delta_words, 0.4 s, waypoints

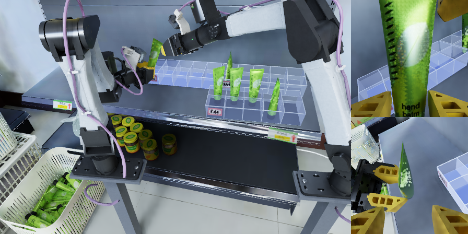R -53 367 805, -82 44 37, 52 30 80, 41. L -130 431 815, 69 8 72, 70 21 -69, 31. Camera 1016, -5 64 77, 100 8 0

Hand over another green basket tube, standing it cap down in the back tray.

R left 33 down 5 away 13 tipaway 2 ccw 1 tipright 1 close 1 L left 1 down 2 tipnear 1 close 31
